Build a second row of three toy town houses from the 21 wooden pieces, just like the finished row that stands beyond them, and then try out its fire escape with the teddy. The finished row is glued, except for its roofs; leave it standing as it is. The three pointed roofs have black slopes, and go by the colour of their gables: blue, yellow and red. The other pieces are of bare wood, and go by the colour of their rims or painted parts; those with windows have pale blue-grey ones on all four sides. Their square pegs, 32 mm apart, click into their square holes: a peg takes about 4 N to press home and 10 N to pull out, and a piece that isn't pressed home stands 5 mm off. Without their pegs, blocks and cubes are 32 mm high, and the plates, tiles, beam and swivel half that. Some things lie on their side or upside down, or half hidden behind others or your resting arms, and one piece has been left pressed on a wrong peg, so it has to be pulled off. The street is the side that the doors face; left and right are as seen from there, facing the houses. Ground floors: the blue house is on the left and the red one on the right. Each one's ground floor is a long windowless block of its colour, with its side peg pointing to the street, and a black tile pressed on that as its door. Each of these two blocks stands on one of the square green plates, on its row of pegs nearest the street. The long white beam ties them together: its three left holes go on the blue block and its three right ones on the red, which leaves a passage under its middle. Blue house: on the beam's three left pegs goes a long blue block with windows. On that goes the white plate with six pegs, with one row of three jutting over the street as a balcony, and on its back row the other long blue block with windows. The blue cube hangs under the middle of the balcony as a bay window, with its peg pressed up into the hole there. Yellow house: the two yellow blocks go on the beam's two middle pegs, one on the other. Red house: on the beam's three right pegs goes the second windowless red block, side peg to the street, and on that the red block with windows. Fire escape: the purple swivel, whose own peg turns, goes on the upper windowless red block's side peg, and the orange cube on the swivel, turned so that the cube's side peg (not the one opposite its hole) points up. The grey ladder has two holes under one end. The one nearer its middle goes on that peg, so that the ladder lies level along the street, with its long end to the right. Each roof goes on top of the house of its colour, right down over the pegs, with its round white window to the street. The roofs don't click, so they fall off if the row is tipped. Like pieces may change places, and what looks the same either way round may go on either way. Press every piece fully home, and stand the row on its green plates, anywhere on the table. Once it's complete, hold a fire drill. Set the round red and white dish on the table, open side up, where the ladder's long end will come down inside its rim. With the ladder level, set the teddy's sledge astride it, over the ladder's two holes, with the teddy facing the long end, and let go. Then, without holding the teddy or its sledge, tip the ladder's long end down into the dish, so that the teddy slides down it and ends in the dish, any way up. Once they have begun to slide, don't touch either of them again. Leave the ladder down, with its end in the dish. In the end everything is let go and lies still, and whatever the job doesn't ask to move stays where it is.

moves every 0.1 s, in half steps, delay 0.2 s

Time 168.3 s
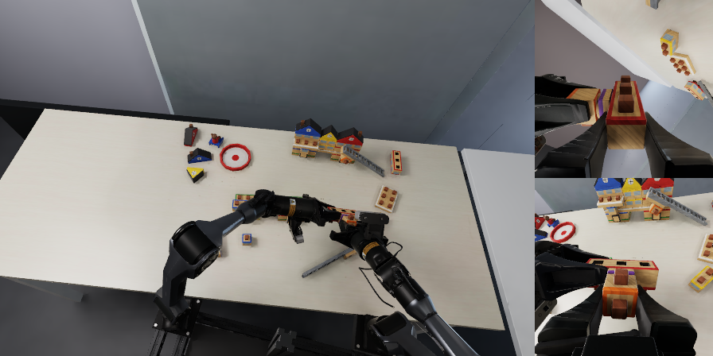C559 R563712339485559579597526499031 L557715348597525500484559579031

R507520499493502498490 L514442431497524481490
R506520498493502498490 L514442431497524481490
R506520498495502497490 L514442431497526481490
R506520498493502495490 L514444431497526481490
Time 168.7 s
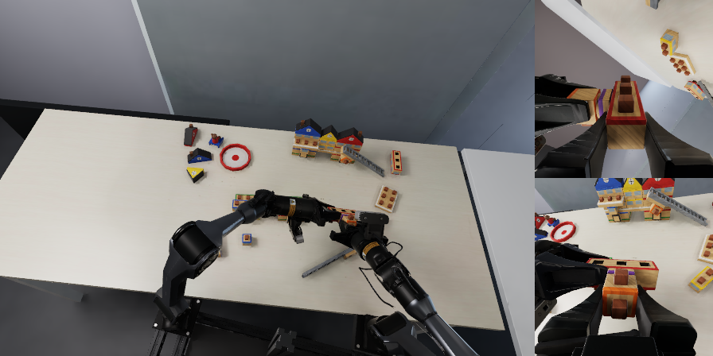C559 R563712339484559579597526500031 L557715348597525501484559579031

R506520498493502495490 L514444431497526481490
R500500500500500500490 L500500500500500500490
hold
L502496496
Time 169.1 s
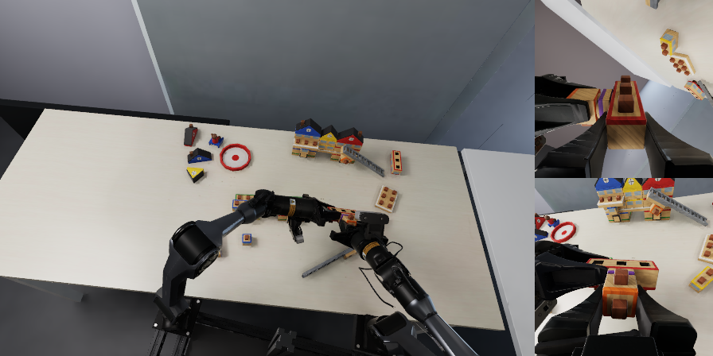C559 R563712339484559579597526500031 L557715348597525501484559579031

L502494493
R500500500 L500502500500500500490
R500498500 L498506507499498501490
R501496499 L496510511
R501496499501500501490 L496514514497496503490
R501494499 L495518518498494504490
R501494499 L493522522497492505490
R501492499 L493524525497492505490
R501492499 L491526526497492505490
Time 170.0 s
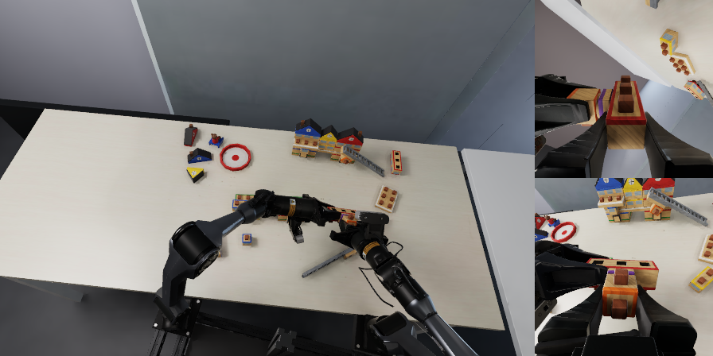C559 R563712339484559579597526500031 L557714348597525501484559579031

R501492499 L493524525497492505490
R501492499 L493524522497492505490
R501492499 L493524522497492505490
R501494499 L493524522497492505490
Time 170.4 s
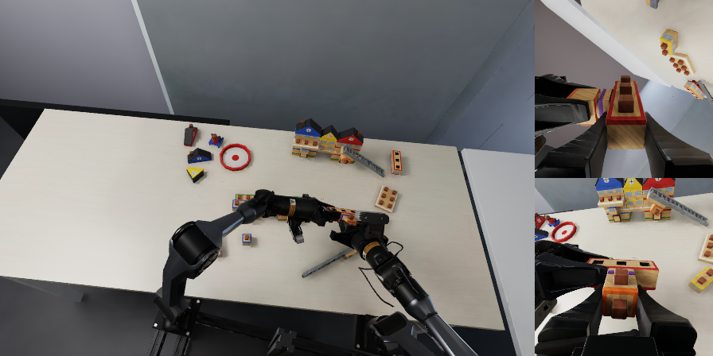C559 R563712339484559579597526500031 L557715348597525501484559579031

R501496499 L494524524497492505490
L494524521497492505490
L494522521497494505490
L494522521498494504490
L493520519498494504490
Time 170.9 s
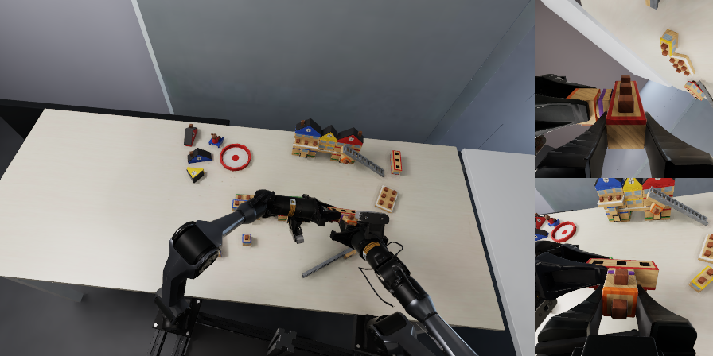C559 R563712339484559579596526500031 L557715348597526501484560579031

L495516518500494506490
R499496501 L493514517501494504490
R499496501 L493514517501494504490
L493512517501494504490
